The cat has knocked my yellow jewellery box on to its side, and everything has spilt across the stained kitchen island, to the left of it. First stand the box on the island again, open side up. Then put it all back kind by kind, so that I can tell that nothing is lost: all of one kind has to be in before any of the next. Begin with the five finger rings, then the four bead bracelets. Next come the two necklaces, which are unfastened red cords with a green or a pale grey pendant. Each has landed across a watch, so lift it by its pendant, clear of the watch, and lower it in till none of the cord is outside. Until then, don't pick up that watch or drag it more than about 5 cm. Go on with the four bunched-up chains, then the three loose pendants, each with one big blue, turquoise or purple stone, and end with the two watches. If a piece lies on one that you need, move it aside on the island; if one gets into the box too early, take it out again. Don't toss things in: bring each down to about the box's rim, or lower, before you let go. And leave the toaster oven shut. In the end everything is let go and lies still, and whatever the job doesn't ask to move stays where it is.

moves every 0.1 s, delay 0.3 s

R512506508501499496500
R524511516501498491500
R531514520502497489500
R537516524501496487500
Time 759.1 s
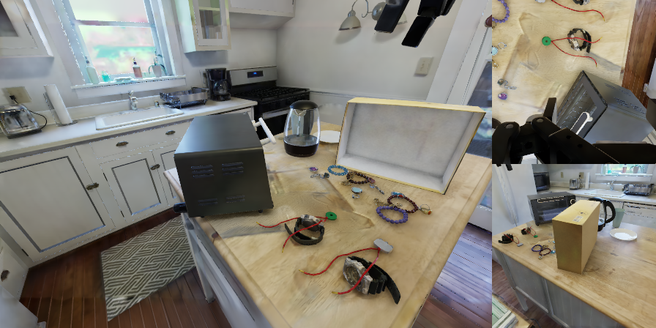C528 R555497334472596509419481445088e659440245

R540517526501496486500
R538515524501496486500
R539515525501496485500
R538514524502495485500
R536512524501496486500
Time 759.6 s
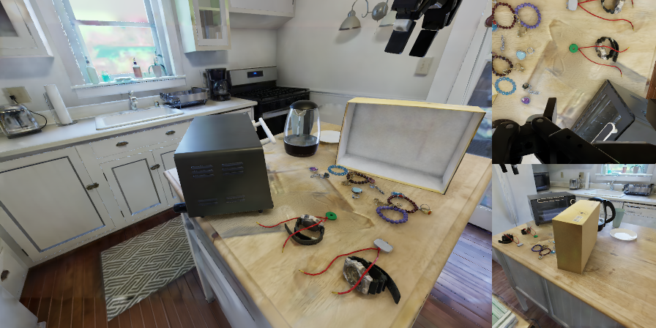C528 R565503341485598510418493443088e658439247

R526508518501496490500
R523506515500497492500
R521504513500497492500
R521503512500497492500
R519503512500497493500
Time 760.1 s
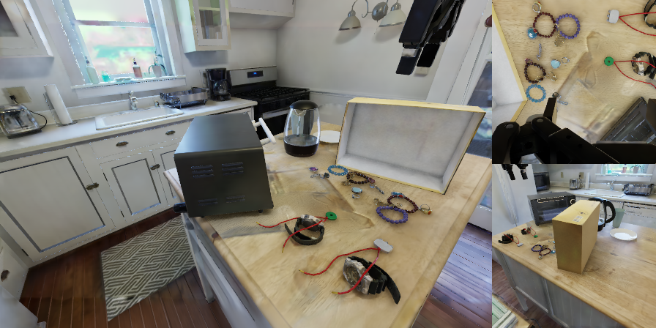C528 R576509349499599512420507440088e654438249

R517502511500498494500
R516501509500498495500
R515501508500498495500
R514500508500498495500
R514501508500498495500
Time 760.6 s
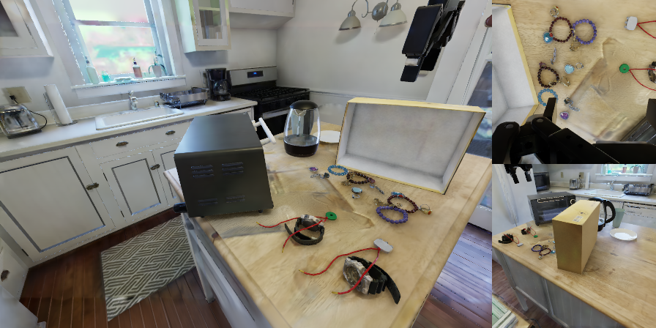C528 R581512353506599513422513439088e653437250

R513500507500498496500
R510499505500498496500
R509498504500499497500
R507498503
R507497502
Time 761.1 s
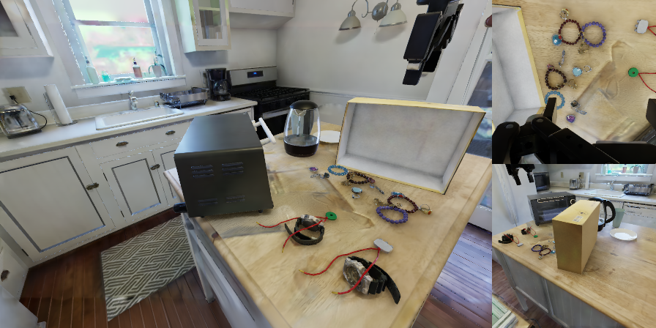C528 R584513354509599514423516438088e652437251

R507497502
R505497502
R503497502
R501497501
R500498501
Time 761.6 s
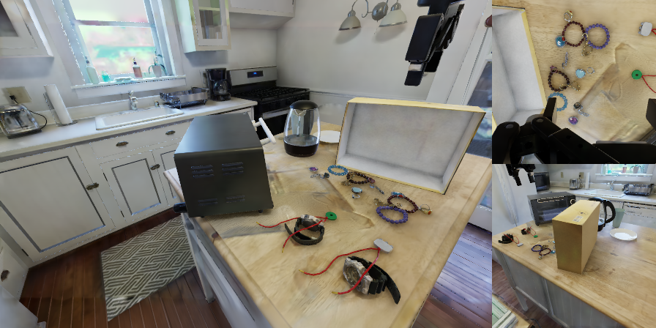C528 R585513355510598514424517438088e652437251

hold
hold
hold
hold
R505505506506498495464
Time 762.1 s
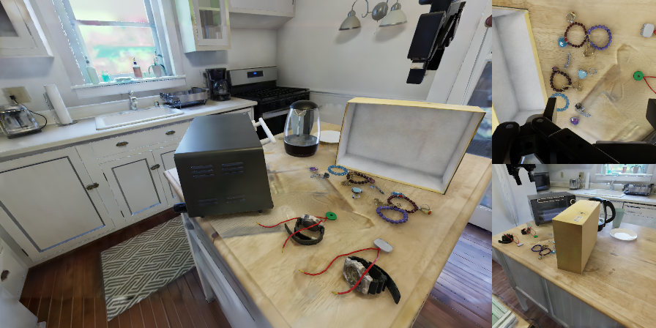C528 R586512355511598514424517437088e652437251

R510510511512496490464
R512516515517495487467
R511520515520495486478
R511522514521495486488
R513522514522495487500
R513521514523494487500
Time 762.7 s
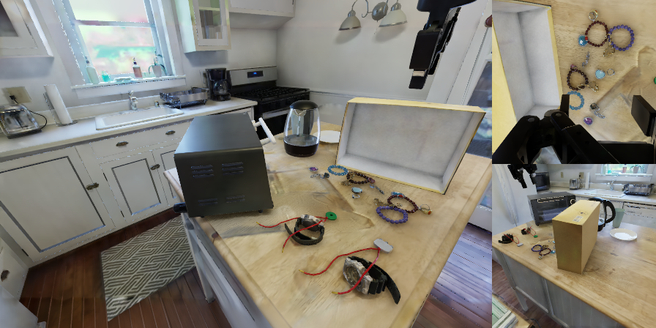C528 R590513359521595524430532436060e651437251

R514520513523494487500
R515520511523494487500
R515519511522494488500
R514520511522493488500
R514520511522493488500
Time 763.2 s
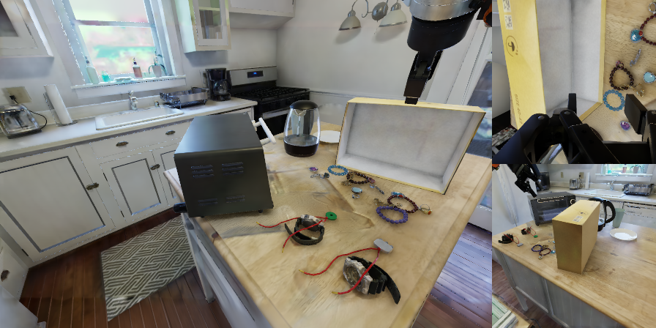C528 R595520367537579549446562443052e648437248

R513521511522493488500
R512523511521493488500
R511524512520493489500
R511524513519493489500
R512522514519493488500
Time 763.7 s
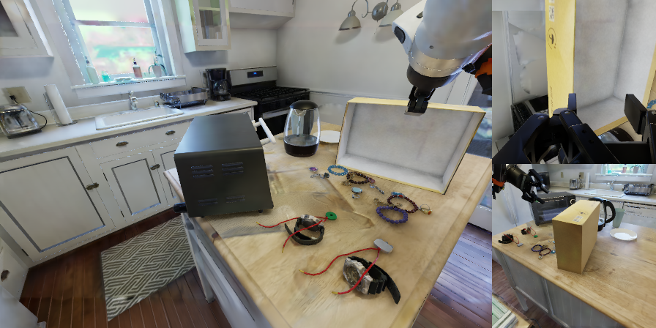C528 R602524374547552572466585460052e642437247

R512521515519493487500
R511519516519493487500
R510519517519493488500
R512518524514494492500
R514518529509495495500
